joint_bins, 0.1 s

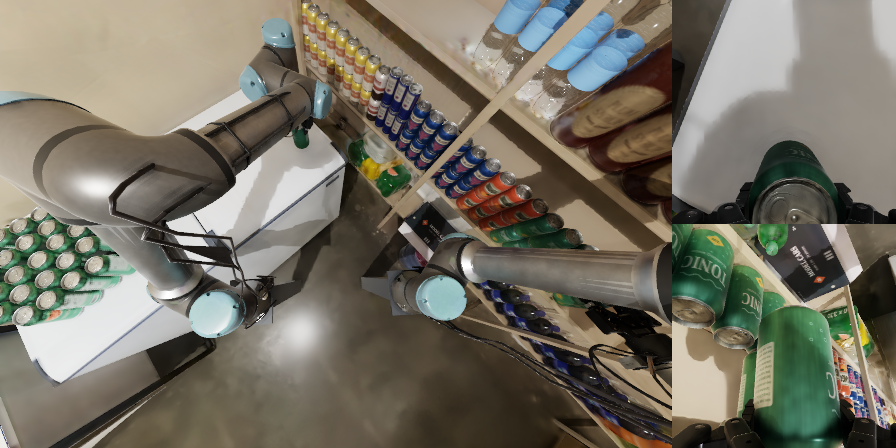R joints -41 -73 101 -70 -52 -150, -26 -785 176, 84 4 -54, -4 100 0, 63. L joints 62 -61 83 -112 -90 2, 653 99 124, 0 0 -100, 50 87 0, 63. Camera 80 -1 757, 26 -4 -97, -6 -100 2

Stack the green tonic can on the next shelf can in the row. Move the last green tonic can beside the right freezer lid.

134 131 125 125 132 133 68 128 129 129 127 128 128 67
